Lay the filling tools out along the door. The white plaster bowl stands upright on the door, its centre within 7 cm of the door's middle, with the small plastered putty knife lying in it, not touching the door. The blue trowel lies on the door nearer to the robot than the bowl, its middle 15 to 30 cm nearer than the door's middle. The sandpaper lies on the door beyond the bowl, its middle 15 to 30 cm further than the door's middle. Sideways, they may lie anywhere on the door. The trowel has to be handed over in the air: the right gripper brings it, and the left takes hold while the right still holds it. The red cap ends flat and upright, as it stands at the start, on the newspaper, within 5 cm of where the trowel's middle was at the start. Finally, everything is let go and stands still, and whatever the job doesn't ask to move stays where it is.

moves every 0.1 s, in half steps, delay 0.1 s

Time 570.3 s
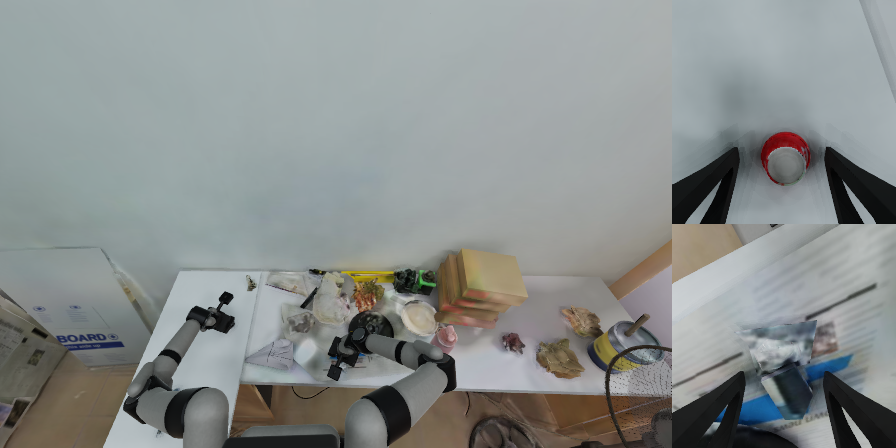C546 R516804350500600500408500540062e568695307 L393799384514593534593500462067e390713293

hold
R500500503500502500460 L502500499500500500460
R500498503500502500460 L502500499500500500460
R500498500500500500460 L500500500500500500460
R500500500500500500471 L500502500500500500467
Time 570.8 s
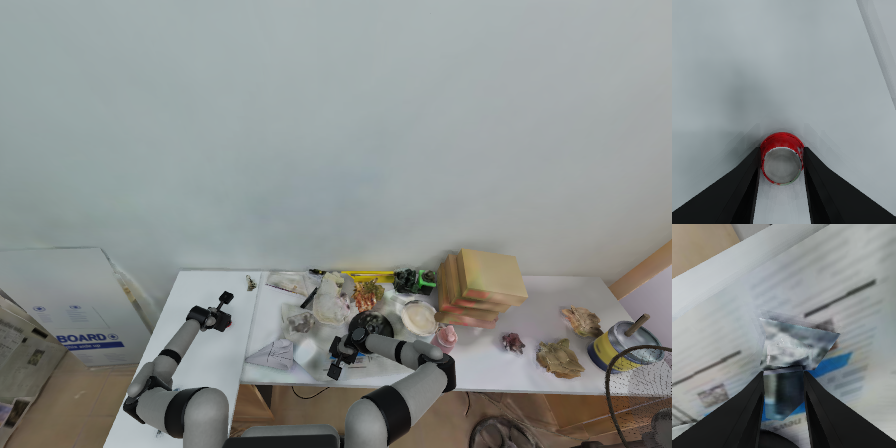C546 R516804351500600500409499541030e568695307 L394799384514593534593500462031e390713293

R500500497499500498472 L499502498500500500471
R500500497500500500472 L502502499500500500471
L500500500500500500471
R507488502500506500490 L502492499
R512478505499512498490 L503484497
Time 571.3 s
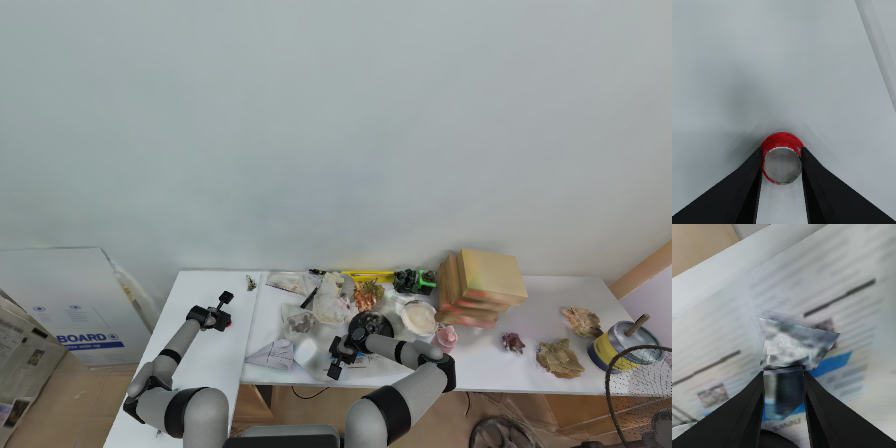C546 R515804351499600500409499542030e569694307 L394798384514593535592500462029e389713293

R521454509500524500490 L515464495
R534436518502534499490 L511450491
R541432523502538499490 L517444486498502504490
R542436524503538497490 L522442486
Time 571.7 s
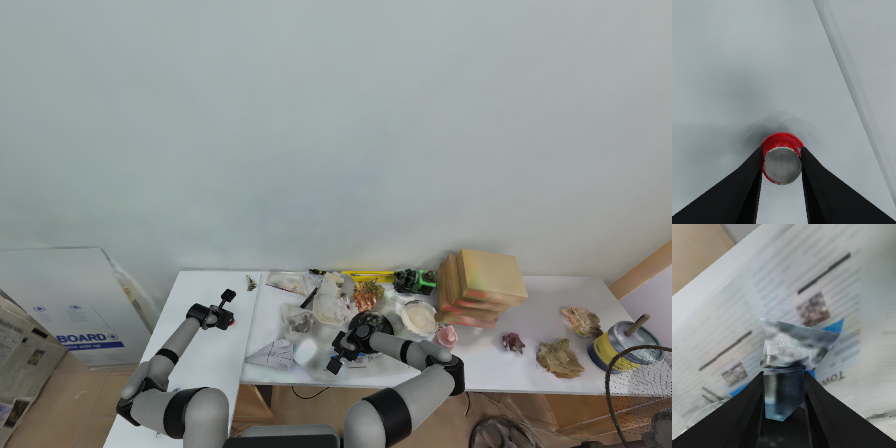C546 R520794354499600500420499560030e572688304 L399790383516592534592498461029e387710291

R543450519504538499490 L534456481501508504490
R543458519506538500490 L544470475500514503490
R547472520506536500490 L553488470498516501490
R547480520508536501490 L558496469500518503490
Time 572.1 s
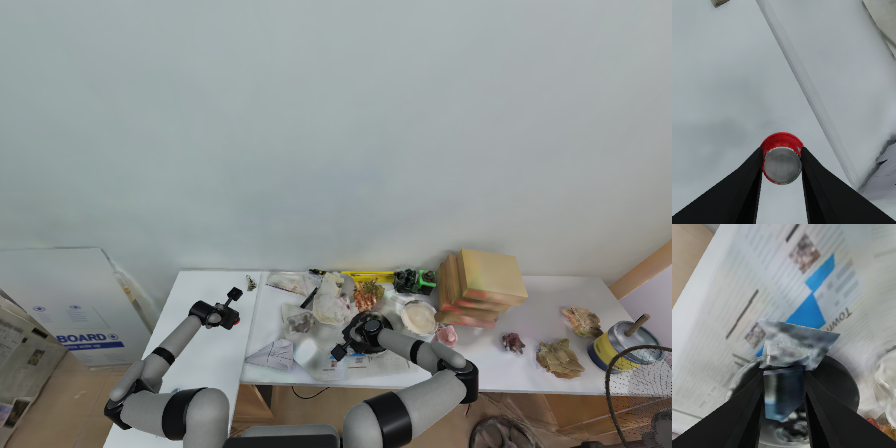C546 R529786357500600503439498579030e575683299 L409784379519592533588499453029e385706289

R527488513506522500490 L534500481500512503490
R528492511506520500490 L534500481500512503490
R536492517508530501490 L544500475500516503490
R529494515508522501490 L538498480500512503490
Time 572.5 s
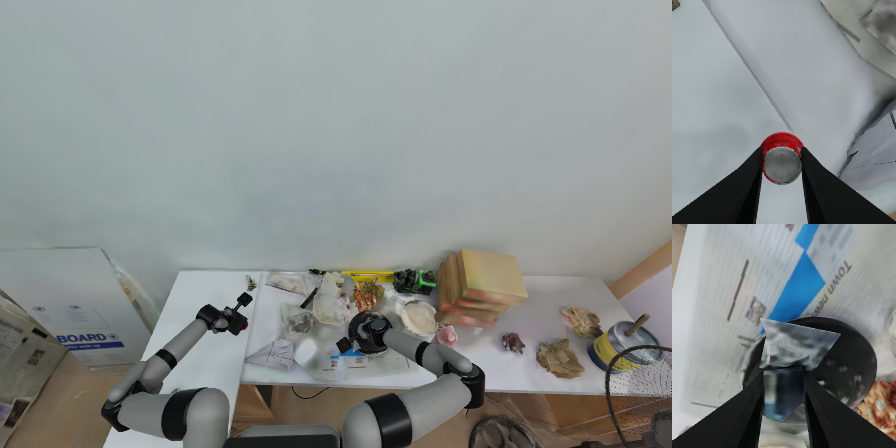C546 R535784360501600507452494588030e577681297 L418784374522593531583499445029e384705288

R529496509506522500490 L537496484503512503490
R533496514507530502490 L550494481503516503490
R527494513506522500490 L541496483501514502490
R529496512506522500490 L535498486503512503490
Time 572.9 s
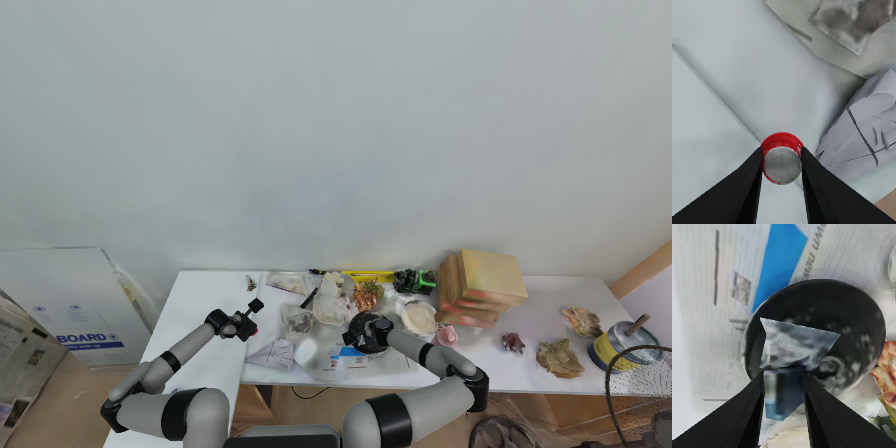C546 R542783364503599512470489595030e578681295 L429784369526593528576498435029e384705288

R539496514508530501490 L548496479503518503490
R530496511506522500490 L542496482501514502490
R532496509506522500490 L542496485501512502490e507512505
R537496516508530501490 L551496480500516503490
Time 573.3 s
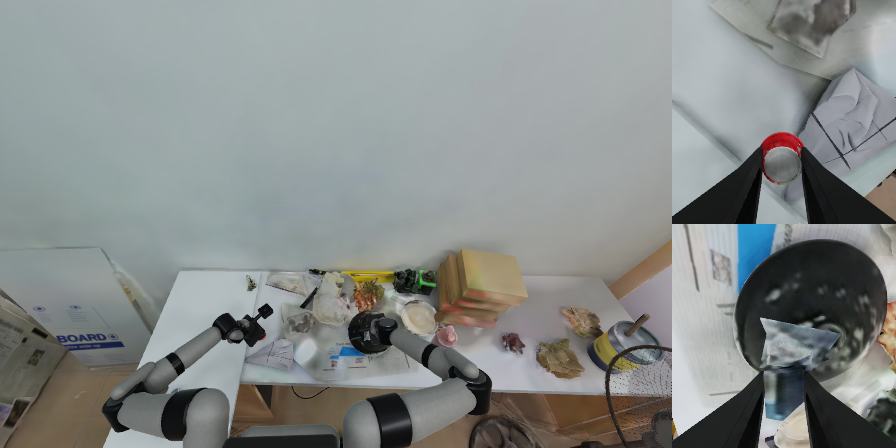C546 R547782366505599516487485598030e579681294 L436784365526593526570500429029e385705288

R529496512507522499490 L547496484500514500490
R533498511506522500490 L550502478499516498490
R540498516507530502490 L554500474498518501490
R537496513506524498490 L543500479498514501490
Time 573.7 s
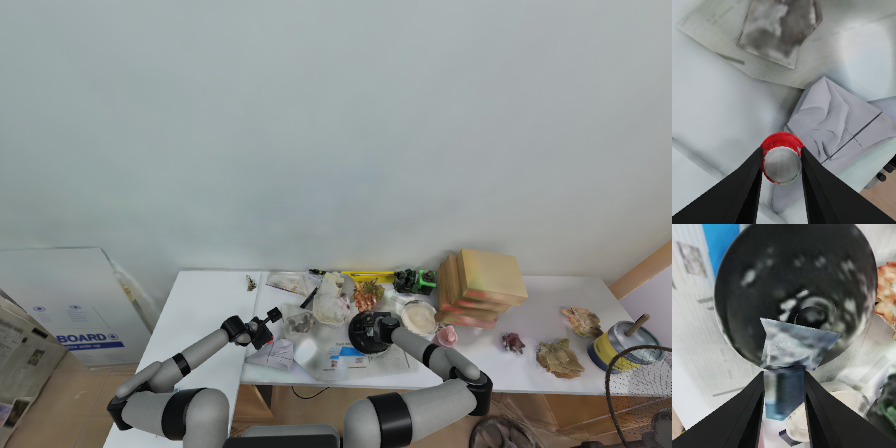C546 R552781369507598519503481598030e579682294 L444784362529593524563500422029e386707289

R535498510506524498490 L549492484502514499490
R539498514508530501490 L555494479501518502490
R529498512506520500490 L541498480498514501490
R533498511506522500490 L550496481500514500490
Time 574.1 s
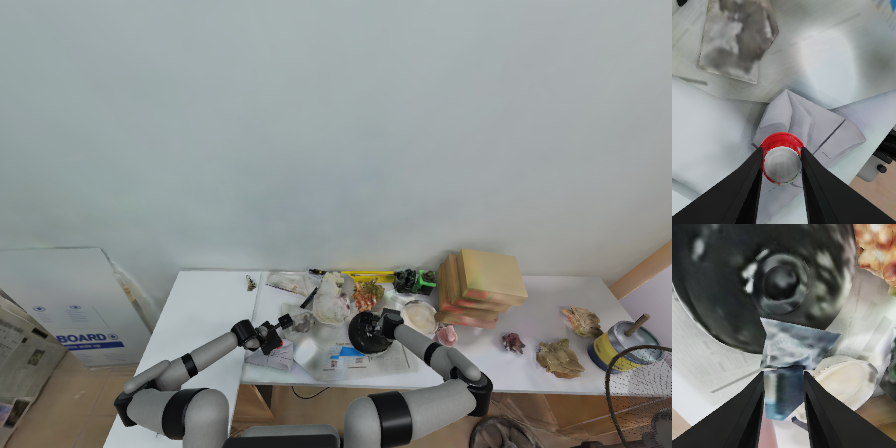C546 R560780372511597522521476595030e580683294 L455784357531593520555500416029e388708291

R541496514508532501490 L554496480501518502490
R536498511506522498490 L542498482500514500490
R531500508504520499490 L550494481500516500490
R539500514507530502490 L555494479501518502490
